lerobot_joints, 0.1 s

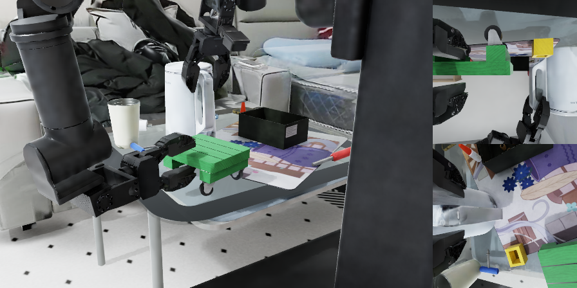R joints -82 -20 109 -102 36 6 71, 418 22 162, 31 -1 -95, 3 100 0, 57. L joints -39 51 -123 -65 125 2 -82, 191 186 74, 26 -97 0, 0 0 100, 41. Camera -527 573 387, 80 -50 -33, -53 -85 0
{"right_j1.pos": -81.5, "right_j2.pos": -20.0, "right_j3.pos": 108.6, "right_j4.pos": -102.2, "right_j5.pos": 36.1, "right_j6.pos": 5.8, "right_j7.pos": 70.9, "right_grip.pos": 69, "left_j1.pos": -38.7, "left_j2.pos": 51.4, "left_j3.pos": -122.7, "left_j4.pos": -64.9, "left_j5.pos": 125.2, "left_j6.pos": 1.8, "left_j7.pos": -81.5, "left_grip.pos": 49}

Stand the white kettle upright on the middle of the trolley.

{"right_j1.pos": -79.4, "right_j2.pos": -19.9, "right_j3.pos": 107.6, "right_j4.pos": -100.2, "right_j5.pos": 37.9, "right_j6.pos": 4.3, "right_j7.pos": 70.6, "right_grip.pos": 70, "left_j1.pos": -38.0, "left_j2.pos": 52.0, "left_j3.pos": -123.2, "left_j4.pos": -62.2, "left_j5.pos": 125.0, "left_j6.pos": 2.5, "left_j7.pos": -84.3, "left_grip.pos": 51}
